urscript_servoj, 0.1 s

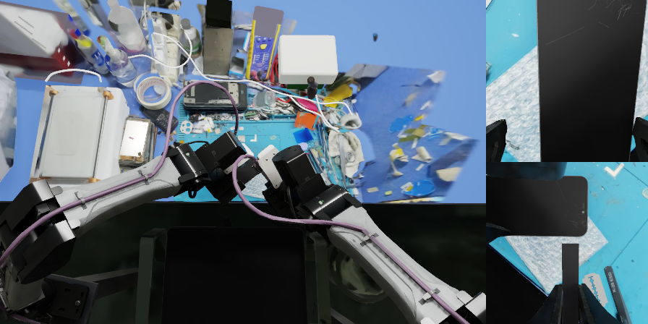R joints 43 115 78 -26 -4 -7, 342 -71 76, 29 36 -89, 77 -64 -1, 11. L joints -45 130 95 -39 -1 -5, 349 54 26, 20 -19 -96, -64 -77 1, 89. Camera 182 -27 818, 26 5 -97, 18 -98 0
servoj([0.7419, 2.0003, 1.3656, -0.4564, -0.0689, -0.1141]) # right
rq_move(225) # right
servoj([-0.7882, 2.2701, 1.6579, -0.6812, -0.0155, -0.0930]) # left
rq_move(2) # left

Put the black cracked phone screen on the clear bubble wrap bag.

servoj([0.7682, 2.0429, 1.4444, -0.5244, -0.0506, -0.0943]) # right
rq_move(238) # right
servoj([-0.7643, 2.1054, 1.6107, -0.7313, -0.0016, -0.0544]) # left
rq_move(0) # left
